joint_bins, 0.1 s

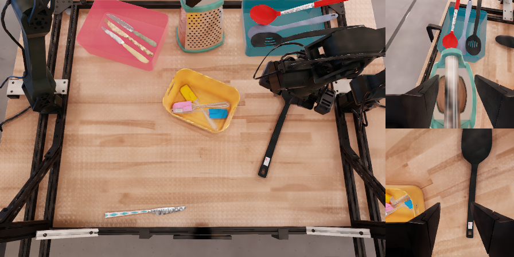R joints 10 79 65 -70 4 123, -30 -214 149, 7 12 -99, -40 -91 -14, 39. L joints 32 118 116 -50 10 14, 254 -9 237, 17 -62 -76, -97 -25 -2, 46. Camera -300 27 831, 27 0 -96, 0 -100 0

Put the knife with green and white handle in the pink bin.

128 128 128 128 128 128 128 128 128 128 128 128 128 148
